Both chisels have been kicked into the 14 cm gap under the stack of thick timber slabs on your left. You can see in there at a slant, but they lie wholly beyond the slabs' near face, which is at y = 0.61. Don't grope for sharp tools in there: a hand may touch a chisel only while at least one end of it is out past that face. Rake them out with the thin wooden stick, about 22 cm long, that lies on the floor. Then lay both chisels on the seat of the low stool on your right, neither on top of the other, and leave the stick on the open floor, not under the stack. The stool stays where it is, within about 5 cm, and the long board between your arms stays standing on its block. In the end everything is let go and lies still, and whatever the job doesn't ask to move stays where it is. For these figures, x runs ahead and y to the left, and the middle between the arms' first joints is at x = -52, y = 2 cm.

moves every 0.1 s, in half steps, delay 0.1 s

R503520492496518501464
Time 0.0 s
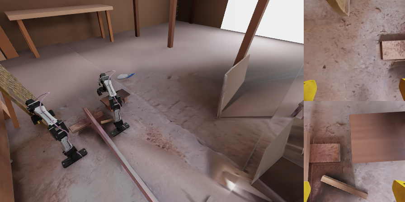C539 R381722551467588535574501567094 L280722459470588537574497567094

R507538485489536503464
R513560473482556504481
R515564469481570507500
R516568471481580507500
R518568472483586508500
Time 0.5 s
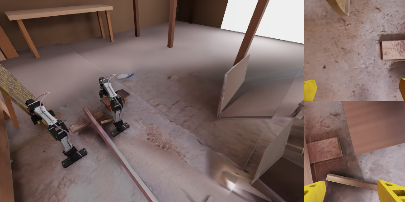C539 R382732546475591532588507548059 L280722459470588537574497567094

R518568475483590508500
R519568474483590508500
R520568475483592508500
R521570472483592508500
R519570471481592507500
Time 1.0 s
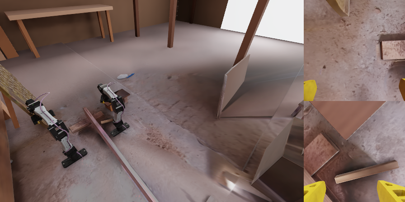C539 R385748539489596527599512499059 L280722459470588537574497567094

R519570468481590507500
R519570468481590507500
R519574468480590505500
R519574465480588505500
R515576464480588505500
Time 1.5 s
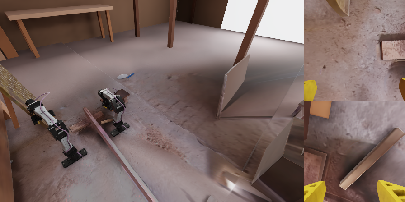C539 R388763532499599517584510447059 L280722459470588537574497567094

R515576461477586505500
R514578459474586505500
R512568464477578505500
R509560466479568504500
R508536479486548502500
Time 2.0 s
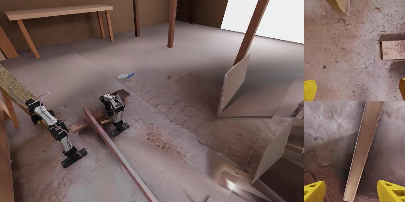C539 R389777526501600504550503413059 L280722459470588537574497567094

R506518486492530500500
R506506489493516498500
R510504488493510496500
R512506486493506496500
R513506488494504494500
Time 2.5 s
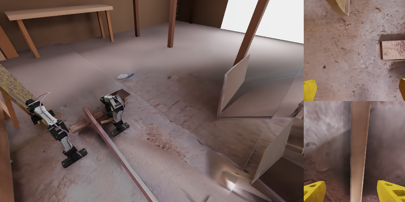C539 R388780525498600502536503407059 L280722459470588537574497567094

R513506488494502494500
R512504489494502494500
R510502490496500496500
R507502493
R504500496
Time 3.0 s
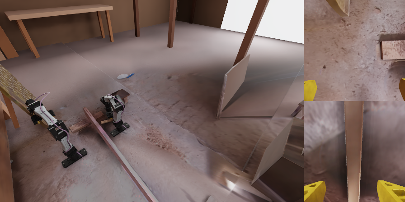C539 R389781524500600500535500406059 L280722459470588537574497567094

hold
hold
hold
hold
R500520503500502500500
R501540501
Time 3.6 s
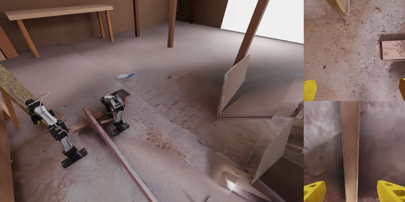C539 R390781523500600499535499406059 L280722459470588537574497567094

R500540503
R493540507
R487534515507502504500
R488536514507502504500
R490528512507502504500
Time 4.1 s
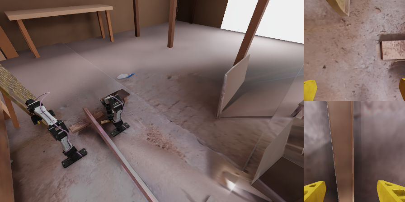C539 R391789522503600497534496406059 L280722459470588537574497567094

R488524514507502504500
R488520514507502504500
R490522510504502504500
R491520508
R491520508
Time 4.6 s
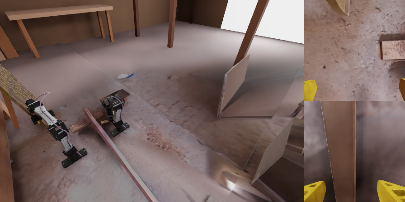C539 R391793522502600497533497406059 L280722459470588537574497567094

R490520510
R490514510
R491508508
R491502508
R493502507
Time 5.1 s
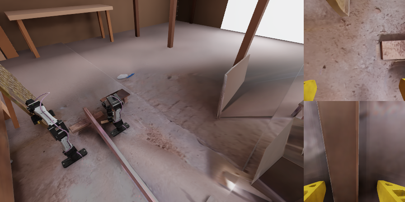C539 R391796523501600498533497406059 L280722459470588537574497567094

R494502506
R494502506
R496502504
hold
hold
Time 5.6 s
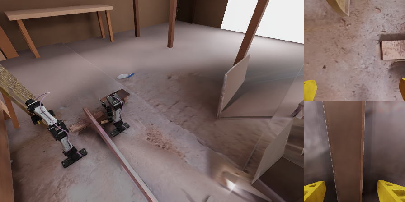C539 R390796523500600499533499406059 L280722459470588537574497567094

hold
R500500500500502500460
R501500499500502500460
R501500499500500500460
R501500499500500500476
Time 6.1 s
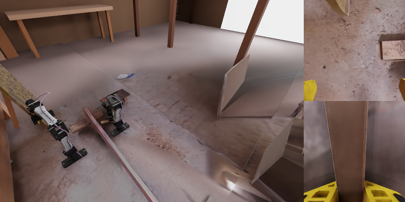C539 R390796524500600499532499405024 L280722459470588537574497567094

R501500499500500500477
R501500499500500500477
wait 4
R501468499500496500490 L514500509504508504464
R503436500500494500490 L526500516508518512464
R497396506503486500490 L545500524512528519480
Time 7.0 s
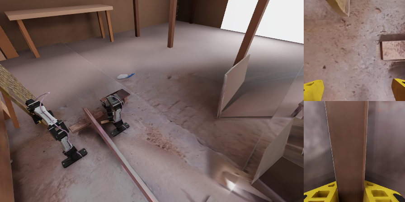C539 R391795523500600499532499405023 L280723459470588537574497567068

R490368512507480502490 L556492533518538525500
R486358511513470502490 L560486540522542529500
R487360504516462499490 L555486544525542529500
R486362500518456499490 L554488545525544529500
R483362502521452499490 L553488547525544529500
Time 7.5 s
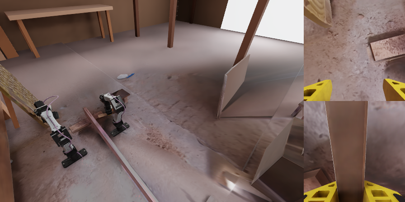C539 R386771527494600508543509410023 L292724464468580551587503549058

R480362505525452501490 L554486548525544529500
R477362508528452501490 L554484548525544529500
R462372506527452502490 L555484547525544529500
R448382506528452504490 L555484547525542529500
R421408501527452505490 L557484545525542529500
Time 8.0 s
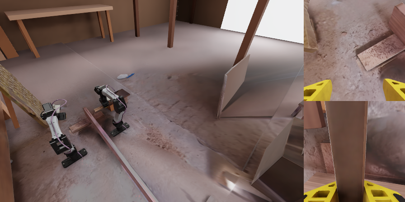C539 R380744528485597521564525428023 L303725471473568568596513525058

R400428499525452506490 L555482547526542530500
R380444498525454512490 L553480544526542530500
R367450499525458515490 L553480544526542530500
R357450500528458521490 L555480544527540532500
R347446502529458525490 L558480544527542532500
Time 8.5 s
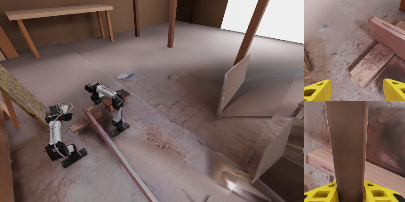C539 R361735525476594524582533452023 L315726478484557581596527500058

R361448505526464525490 L560478543529542530500
R378450505525470523490 L554476542529540530500
R418458509519480520490 L549476537526536528500
R447464509515486516490 L544474532525532523500
R469468510512492513490 L529474522521522516500
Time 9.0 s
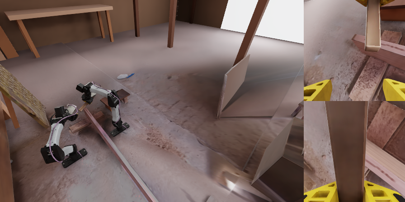C539 R341732523465590526586542471023 L326727485497546589589542481058

R473468509512494513490 L518476513515514510500
R473470509511496512490 L511480506511508506500
R473470509511496512490 L510484505508506503500
R477474508510496510490 L510486502508506503500
R483486505506496506490 L507488502507506502500
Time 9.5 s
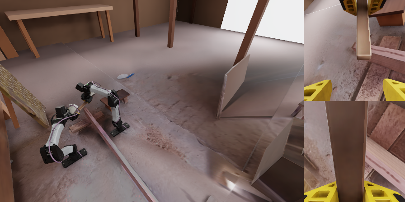C539 R339729524461588528585546474023 L328725487500541591585548478058

R491496503 L507490502506504503500
L506494500
hold
hold
hold
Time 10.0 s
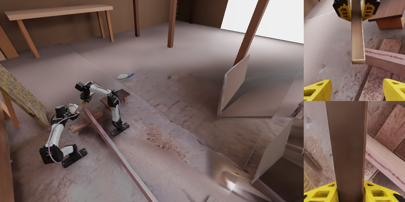C539 R338728525459586529585548477023 L329723487502539592584549477058

L497504500
hold
hold
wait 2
L502508526
L506514547501502499500
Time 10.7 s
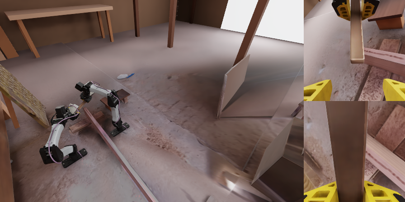C539 R338728525459586529584548477023 L329724488502539592584550477058

L506510544
L503516550
L504508545
L506500544506500497500
L503498535506498497500
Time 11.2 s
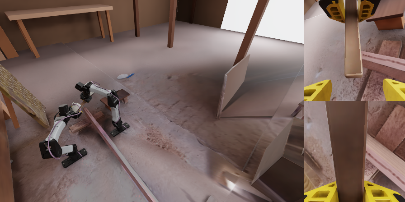C539 R338728525459586529584548477023 L330728496504540592583550474058

L502500531506498497500
L504500527
L502502526
L501504524
L502504523
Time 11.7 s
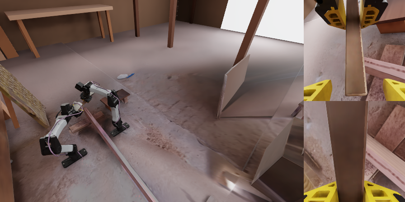C539 R338728525459586529585548477023 L331728501504538592583551475058

L502502523
L504502521
L501500516
L501496510
L500494506
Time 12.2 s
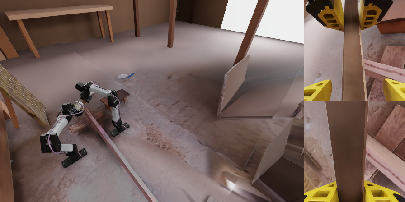C539 R338728525459586529585548477023 L331730504504538592583551475058

L501494504
L501496504
L501496504
L500496503
L500496503
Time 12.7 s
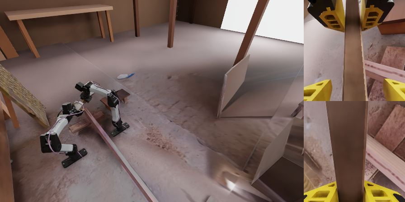C539 R338728525459586529585548477023 L331730505504538592583550476058

L500494503
L500494503
L500494503
L500492500
L500492500
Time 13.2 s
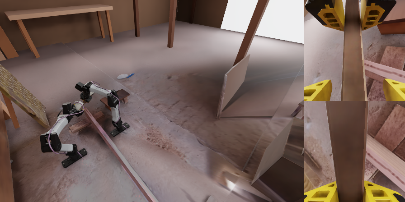C539 R338728525459586529585548477024 L331730505504538592584549476058

L500492500
L500494500
hold
hold
hold
L500500500500500500460
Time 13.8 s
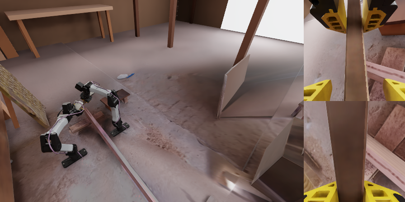C539 R338728525459586529585548477024 L331729505504538593584549476058

L500500500500500500460
L500500500500500500460
L501500499500502500476
L501500499500502500477
L501500499500502500477
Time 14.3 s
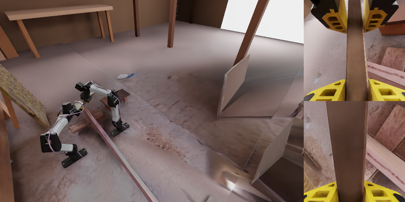C539 R338728525459587529585548477024 L331729505504538593584549477024

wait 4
R500500500501502501540
R500500500501502501540
R500500500501500501533
hold
hold
R504502502
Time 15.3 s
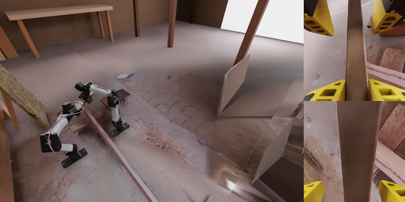C539 R337728525458586529584549476063 L332729505506537593584549475024

R504502502
R521472491
R536442480
R546420473 L484508480499486496490
R552412470 L467514460497476491490
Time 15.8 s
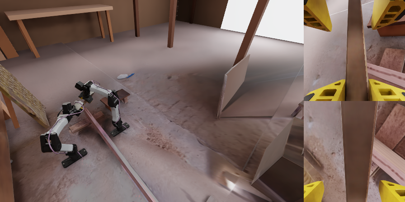C539 R339723523457585529584550477063 L332729505505537593584549476024

R544450480499502493500 L451524436498462486490
R534488487497504489500 L440540425492452480490
R521512493498504486500 L431552419488446476490
R511514497497502489500 L427558417487444474490
R506510500497502491500 L426560416485442473490
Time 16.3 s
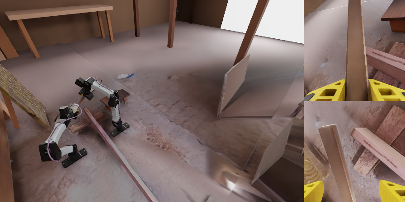C539 R344713520456585530583551477063 L324728493488535593590543495024

R504508502499502493500 L427562415485442473490
R500506503 L429562416485442473490
R500506503 L429566413485444473490
L430564412487444471490
L433564412487444471490
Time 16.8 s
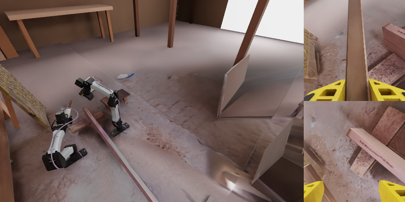C539 R345714520459586530584548476063 L311733476463539585592531526024

L436566412485446470490
L437566411487446471490
L436568409489448471490
L439570412492452472490
L436574415496454473490
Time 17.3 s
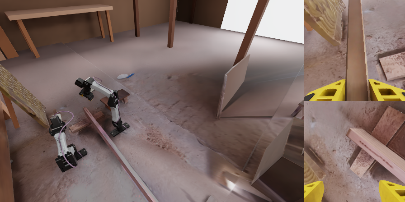C539 R345714520459586530584548476063 L296739458440548564578520559024

L436576420499458476490
L430578426502460479490
L425574430505464485490
L414570435509464489490
L404568437511464495490
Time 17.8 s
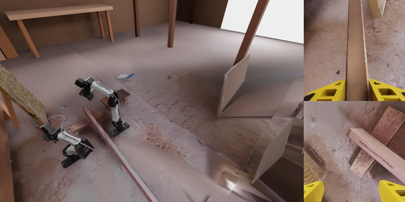C539 R345714520459586530584548476063 L281753438427557538552511585024

L397564435513464499490
L391556432511460503490
L387550431511458506490
L386546426511454509490
L390538422510452513490
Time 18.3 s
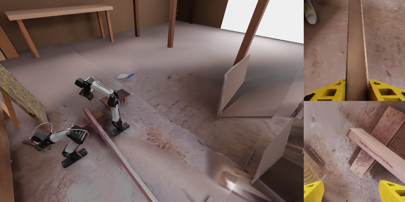C539 R345714520459586530584548476063 L262769423425564519527503596024

L399532422507450513490
L408516432504450516490
L415506437504450516490
L418494440501452516490
L424490443500452517490
